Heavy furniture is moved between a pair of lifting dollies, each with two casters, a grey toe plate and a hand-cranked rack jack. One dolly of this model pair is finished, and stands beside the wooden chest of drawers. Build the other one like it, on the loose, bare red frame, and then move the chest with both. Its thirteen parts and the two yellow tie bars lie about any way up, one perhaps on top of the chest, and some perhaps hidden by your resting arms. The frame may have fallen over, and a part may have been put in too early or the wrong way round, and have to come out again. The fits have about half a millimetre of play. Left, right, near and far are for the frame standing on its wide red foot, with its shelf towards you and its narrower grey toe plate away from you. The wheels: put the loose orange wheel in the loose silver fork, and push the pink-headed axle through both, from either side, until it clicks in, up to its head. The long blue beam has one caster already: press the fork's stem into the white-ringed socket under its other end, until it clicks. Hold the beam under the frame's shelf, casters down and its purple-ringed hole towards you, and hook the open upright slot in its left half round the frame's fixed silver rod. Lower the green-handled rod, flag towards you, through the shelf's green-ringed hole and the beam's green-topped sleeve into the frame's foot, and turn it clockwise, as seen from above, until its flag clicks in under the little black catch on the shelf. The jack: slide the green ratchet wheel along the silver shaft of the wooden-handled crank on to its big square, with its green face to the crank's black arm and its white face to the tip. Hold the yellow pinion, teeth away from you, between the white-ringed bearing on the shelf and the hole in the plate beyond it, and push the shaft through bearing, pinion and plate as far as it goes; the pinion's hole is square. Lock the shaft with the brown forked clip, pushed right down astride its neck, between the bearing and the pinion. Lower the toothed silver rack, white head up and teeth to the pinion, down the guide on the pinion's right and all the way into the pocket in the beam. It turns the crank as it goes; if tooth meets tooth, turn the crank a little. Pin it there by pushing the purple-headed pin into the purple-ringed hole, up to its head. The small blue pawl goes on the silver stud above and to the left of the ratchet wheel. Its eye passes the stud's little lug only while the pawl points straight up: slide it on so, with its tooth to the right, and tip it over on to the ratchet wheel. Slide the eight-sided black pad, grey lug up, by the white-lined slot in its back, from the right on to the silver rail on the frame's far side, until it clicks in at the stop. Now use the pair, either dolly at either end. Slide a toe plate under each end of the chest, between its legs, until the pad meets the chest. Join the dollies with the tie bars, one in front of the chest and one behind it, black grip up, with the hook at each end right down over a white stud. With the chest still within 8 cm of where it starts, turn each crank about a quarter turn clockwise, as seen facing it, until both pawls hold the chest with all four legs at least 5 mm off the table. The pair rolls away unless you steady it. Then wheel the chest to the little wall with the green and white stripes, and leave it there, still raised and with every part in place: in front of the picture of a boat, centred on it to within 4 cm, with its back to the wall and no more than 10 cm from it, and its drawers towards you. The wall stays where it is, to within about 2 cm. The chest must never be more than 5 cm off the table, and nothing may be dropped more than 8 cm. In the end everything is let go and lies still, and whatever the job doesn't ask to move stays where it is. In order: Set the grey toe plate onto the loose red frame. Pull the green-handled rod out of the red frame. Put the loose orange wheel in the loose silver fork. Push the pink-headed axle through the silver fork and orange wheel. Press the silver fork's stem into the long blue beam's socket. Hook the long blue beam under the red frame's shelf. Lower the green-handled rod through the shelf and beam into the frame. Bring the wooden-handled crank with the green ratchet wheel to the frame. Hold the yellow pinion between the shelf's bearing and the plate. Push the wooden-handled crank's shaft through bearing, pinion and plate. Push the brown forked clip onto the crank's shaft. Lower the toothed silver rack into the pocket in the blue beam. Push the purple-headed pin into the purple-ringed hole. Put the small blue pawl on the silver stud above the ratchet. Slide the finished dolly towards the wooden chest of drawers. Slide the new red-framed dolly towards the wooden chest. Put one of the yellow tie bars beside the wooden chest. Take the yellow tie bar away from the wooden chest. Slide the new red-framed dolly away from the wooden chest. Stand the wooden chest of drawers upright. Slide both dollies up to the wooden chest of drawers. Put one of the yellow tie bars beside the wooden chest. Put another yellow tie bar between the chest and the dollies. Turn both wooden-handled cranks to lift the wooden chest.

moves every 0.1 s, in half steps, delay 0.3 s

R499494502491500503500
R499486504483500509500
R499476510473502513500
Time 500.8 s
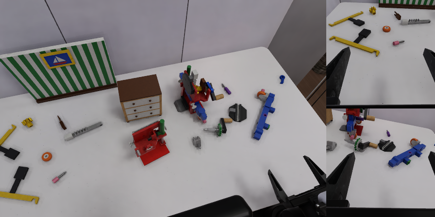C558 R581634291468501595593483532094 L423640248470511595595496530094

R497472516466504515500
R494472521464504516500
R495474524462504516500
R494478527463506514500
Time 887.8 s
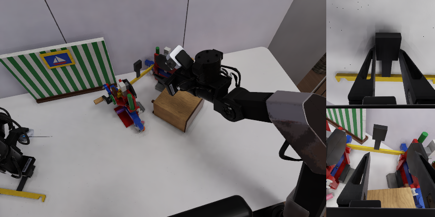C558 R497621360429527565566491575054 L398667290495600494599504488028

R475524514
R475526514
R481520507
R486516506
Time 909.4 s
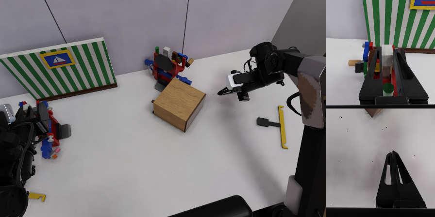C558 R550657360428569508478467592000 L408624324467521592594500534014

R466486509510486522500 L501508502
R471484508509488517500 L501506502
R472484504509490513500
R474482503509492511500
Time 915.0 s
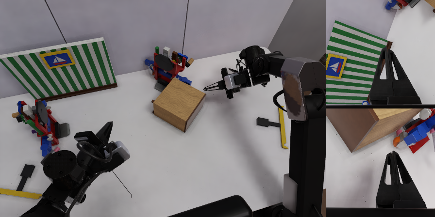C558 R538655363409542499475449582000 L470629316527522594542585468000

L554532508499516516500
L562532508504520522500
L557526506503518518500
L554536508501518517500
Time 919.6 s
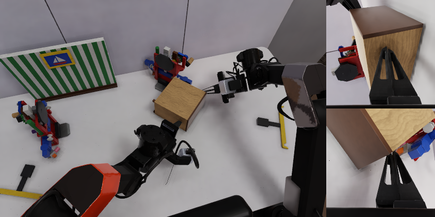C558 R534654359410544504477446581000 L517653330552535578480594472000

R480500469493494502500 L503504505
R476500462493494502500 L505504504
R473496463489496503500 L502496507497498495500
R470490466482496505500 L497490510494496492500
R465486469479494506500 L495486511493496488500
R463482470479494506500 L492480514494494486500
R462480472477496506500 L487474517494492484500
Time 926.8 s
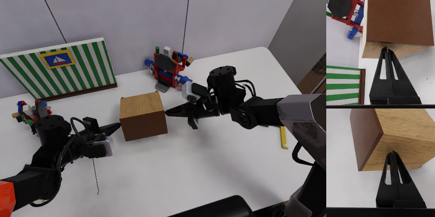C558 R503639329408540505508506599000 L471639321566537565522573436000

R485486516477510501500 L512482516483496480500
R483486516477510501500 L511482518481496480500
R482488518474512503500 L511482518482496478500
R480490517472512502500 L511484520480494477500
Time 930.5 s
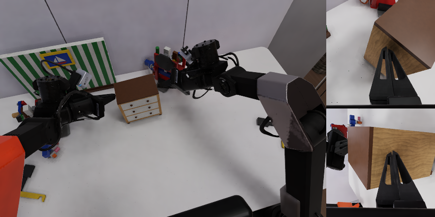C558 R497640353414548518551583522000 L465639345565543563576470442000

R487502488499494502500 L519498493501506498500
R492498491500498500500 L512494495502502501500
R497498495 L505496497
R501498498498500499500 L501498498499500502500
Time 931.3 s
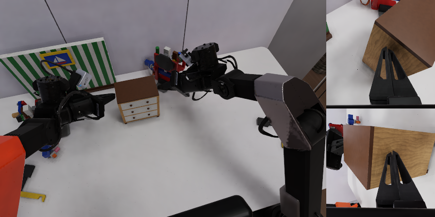C558 R497641353414547517550584522000 L464639345565543563576472442000

R519500508 L487498494
R520500510 L483498493
R521500508 L483500493
R515500506 L489500495
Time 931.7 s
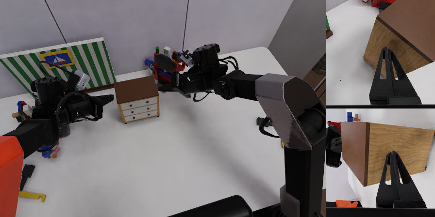C558 R499642353413547516550584522000 L463639344565543563576472441000

R509500505 L495498496
R505500504 L501498496
R505500504
R505500504
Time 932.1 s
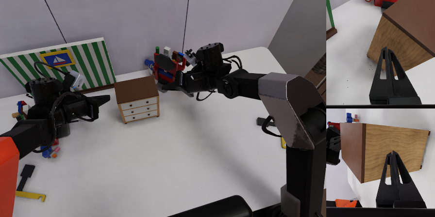C558 R501642354414548516550584521000 L460639344565543563576472441000

R505500504
hold
hold
hold
hold
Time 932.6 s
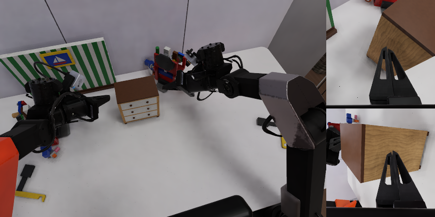C558 R501642354414547517550584521000 L460639343565543563576472441000

R509484498 L493486494
R515468498 L486472490
R527446502506500500500 L476452482
R532430503510500501500 L471438479504496501500
R531440515523500499540 L472452481506482508540
R523454528535498496540 L477472485506472514540
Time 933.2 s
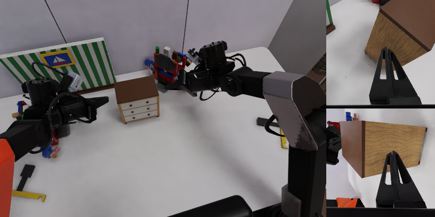C558 R504639353414549516551583521000 L459637341565545561575470442000

R518468532538498492530 L475482478504470514530
R518472532538498492510 L474480474507470512510
R516476530536496492500 L464474473509468511500
R514476529536496492500 L463466468510468509500
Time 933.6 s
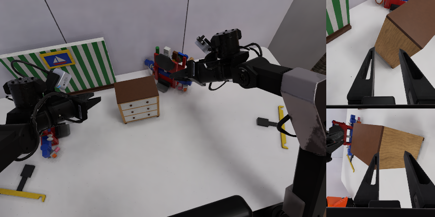C558 R509629357415547524553576539039 L453631338551548572586477454038

R512476531536496492500 L454464465510466507500
R512482529536494492500 L448464464510466507500
R512484531536494492500 L443466460510466507500
R512486531536494492500 L442468458510466507500
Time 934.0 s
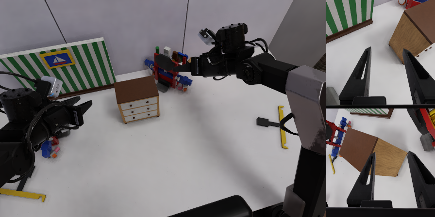C558 R512626362417546532555560558040 L444627332529547583596486475039

R508484529536494492500 L440470457510466507500
R508486529536494492500 L438472457510466507500
R508486529534494489500 L436476456510466507500
R507490531534496489500 L435480453508466507500
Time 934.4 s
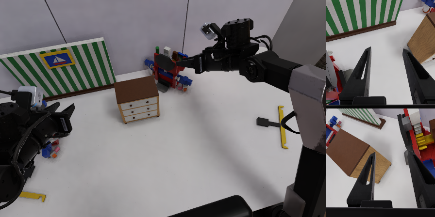C558 R515622367417542538554540574040 L433622325506544590600492497039

R504496522521498494500 L459486469507478504500
R503498520518498495500 L463488470507480506500
R504498522523498492500 L457492469506476508500
R504496522523498494500 L459494469505478506500
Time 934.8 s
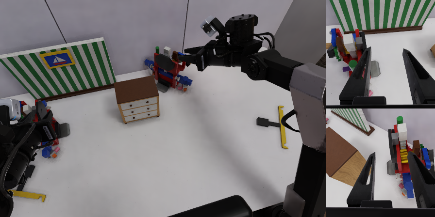C558 R516619372418538543553519583040 L422619317486539591598496517039

R494504521516498496500 L468502488503486503500
R486514521512500495500 L472512502501490502500
R482520520509500497500 L475518507501490504500
R486514513 L484518506499494502500
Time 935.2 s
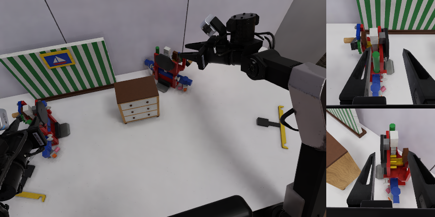C558 R516618375418535546551505586040 L416618312473536589596499529039

R484512506 L491514508
R484510506 L493510510
R481510507 L494512513
R481512507 L494514513
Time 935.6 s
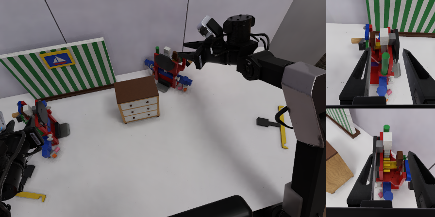C558 R515621378419534548552501586040 L412620313469535589594500533039

R483514508 L496514513
R484514506 L496512513
R486508504 L495508509
R489504501 L496506505
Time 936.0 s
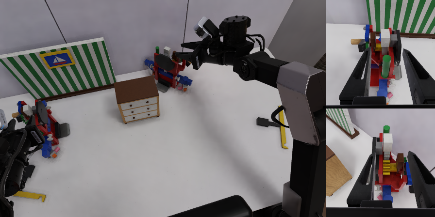C558 R513623379419534548551500586040 L412622315469534589594500533039

R492500500
R494500500
R494500500
R494500500
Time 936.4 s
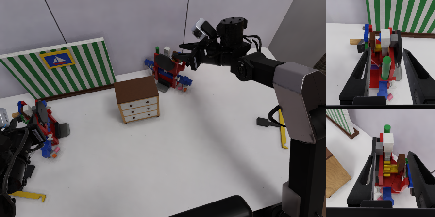C558 R512624379419534548551500586040 L411623316469535588594500533039

R494500500
hold
hold
hold
hold
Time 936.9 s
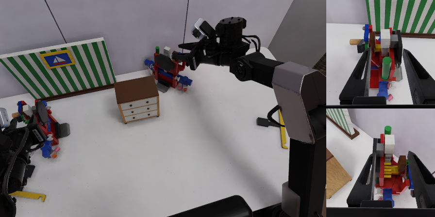C558 R511624379419534548551500586040 L411623316469535588594500533039

R488506507498500499492 L494502513500502500493
R478512512498500499492 L491506522500502500493
R473518513496498499495 L490510526498502499495
R478520512 L493506525
R487514509 L495500517
R489510507 L498500514
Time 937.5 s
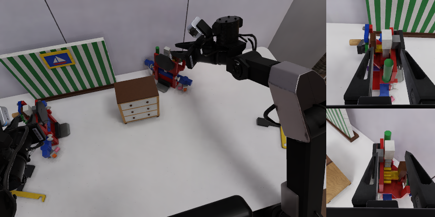C558 R508624381419534548551500586033 L410625319470536588595500532033

R490508505 L498500514
R488508507 L495502515
R488510507 L495502515
R488510507 L495504515
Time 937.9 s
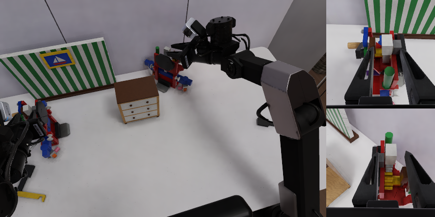C558 R506626383419534547551501586033 L409626321470536588595500532032

R490508505 L499504512
R495506503 L500502506
R498506501 L501502502
R500504500499502498468 L501502502500500500468
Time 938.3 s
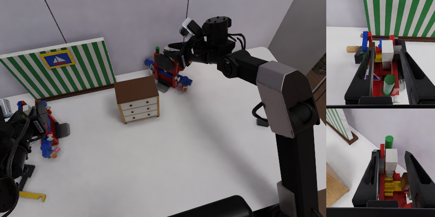C558 R503627384419534547551501586033 L408626324470535589595500532032

R500504500499500498468 L501502502500500500468
R501502498498500499482 L501502502500500500481
R502504501498500499487 L500500500500500500487
R502504501498500499487 L500502500500500500487
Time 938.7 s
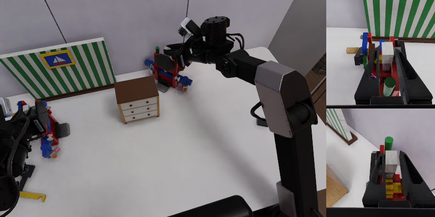C558 R503627384419535548551500586014 L408626324470535589595500532014

R502502501500500500487 L500500500500500500487
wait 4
R504494499 L500494500
R509486498 L500486500
R511482493 L502478499
R513482491 L504470499
R518480489 L514468502
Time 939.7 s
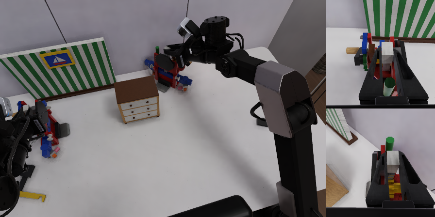C558 R503627384419535548551500586014 L408626324470536588595500532014

R520474487 L524464505504502499490
R525470485502506501490 L536470511506504500490
R530464482503510503490 L543474517508504500490
R525466478503518503490 L548476521508506500490
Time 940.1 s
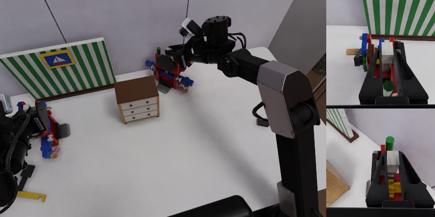C558 R505627382420537547551502586014 L409625324469539587594502533014

R520468475506524502490 L548478521506506500490
R516470474508526502490 L549478519506504500490
R513468470508524502490 L549478519508504500490
R515468471505524504490 L549478519509506498490
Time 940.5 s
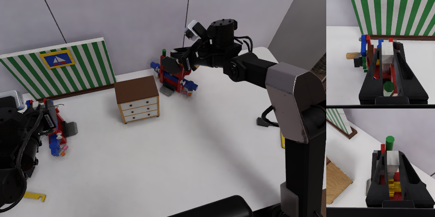C558 R510627380426539555561502579014 L417625327470539587595502532014

R515468471505524504490 L549478519507506498490
R515468471507524504490 L549478519507506498490
R513468470508524502490 L549478519506506500490
R510468467508526502490 L547478518506504500490
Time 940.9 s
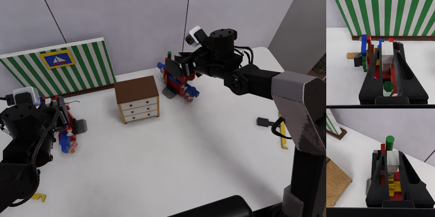C558 R513627375438539568574502567014 L424625330472539588595502530014

R506468464507524504490 L547478518507504498490
R501468461507522504490 L549478519507504498490
R499468460507524504490 L549478519507504498490
R496468457510524503490 L547478518507504498490
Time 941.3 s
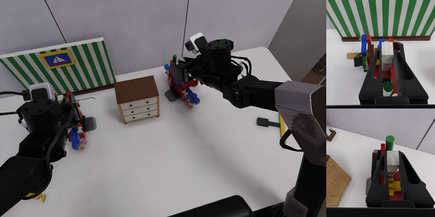C558 R516627370452540578586500552014 L432625333473539588596503528014

R496468457508522502490 L545480517507504498490
R494472458507520504490 L540482514509504498490
R492472462507518504490 L534486512509504498490
R493472475507510504490 L525486507507502498490
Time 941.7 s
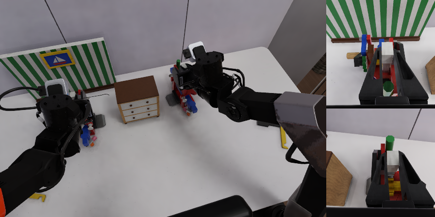C558 R517627363469539586594499534014 L440625335474539588596503527014

R490480485505502504490 L521488506505502497490
R490484493505502504490 L519490506
R487488494505500504490 L519492506
R487488496505500504490 L518490503
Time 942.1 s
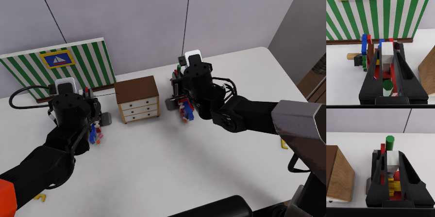C558 R517627359476539589596498526014 L444625337474537589596503527014

R487492496 L520490504505502497490
R487496496 L522492504505502497490
R486498498 L523496507505504497490
R490494499 L517494505
